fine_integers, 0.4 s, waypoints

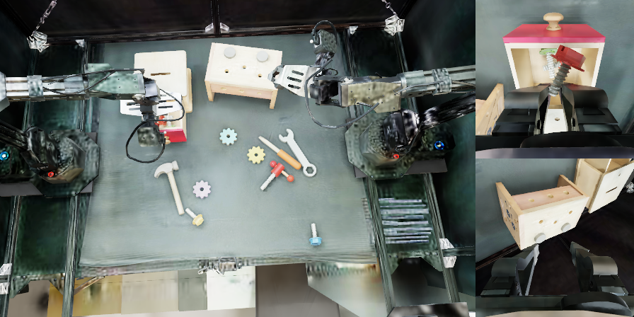R 122 -153 237, 58 47 -67, -3 83 56, 43. L 103 164 122, 16 0 -99, -1 100 -1, 6. Camera -308 -23 995, 29 -2 -96, -6 -100 0
12247,-15309,23678,2021,24198,7457,4315,10286,16428,12191,-127,29816,-72,552

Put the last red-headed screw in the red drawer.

12342,-15327,22240,1888,24326,6925,4328,11265,17266,6384,-327,29875,269,0
